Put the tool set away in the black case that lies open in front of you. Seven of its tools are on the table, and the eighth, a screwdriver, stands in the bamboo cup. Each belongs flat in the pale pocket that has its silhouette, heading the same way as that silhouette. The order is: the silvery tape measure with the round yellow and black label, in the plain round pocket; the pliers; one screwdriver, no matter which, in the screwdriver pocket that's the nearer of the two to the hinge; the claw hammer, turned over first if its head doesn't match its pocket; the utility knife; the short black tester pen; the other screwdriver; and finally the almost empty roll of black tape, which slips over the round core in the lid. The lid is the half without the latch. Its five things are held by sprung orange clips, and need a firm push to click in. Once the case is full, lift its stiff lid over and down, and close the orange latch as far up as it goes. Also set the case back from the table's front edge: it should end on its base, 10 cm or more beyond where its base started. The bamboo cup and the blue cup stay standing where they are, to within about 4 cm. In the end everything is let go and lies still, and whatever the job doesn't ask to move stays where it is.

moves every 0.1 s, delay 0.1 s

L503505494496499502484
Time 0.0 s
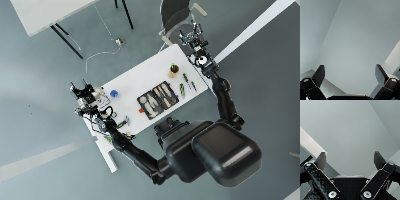C581 R553676408448473581564425516089e613689300 L380672312452468582475415453088e451681211

L507511488491498504484
L508517479486497506489
L509520475484497507500
L510521473483497508500
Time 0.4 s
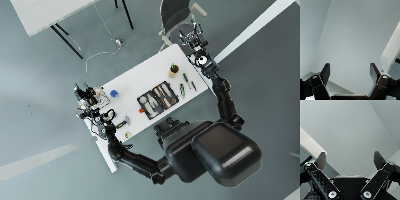C581 R553676408448473581564425516089e613689300 L384678306451479585483407468072e445679198

L510522473482497508500
L511522473482499508500
L511521473483499508500
L511521473482499508500
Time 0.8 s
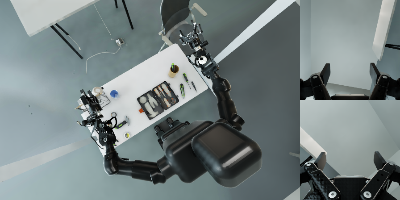C581 R553676408448473581564425516089e613689300 L389687296451495587496400492072e442674183

L512521474482500508500
L511520473483501508500
L511521474482502508500
L511520474482502508500
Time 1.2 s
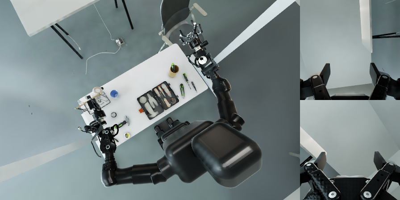C581 R553676408448473581564425516089e613689300 L395697286452513587508402518072e442667173

L511518474483502508500
L512518475483503508500
L512519475483504508500
L511518475484505508500
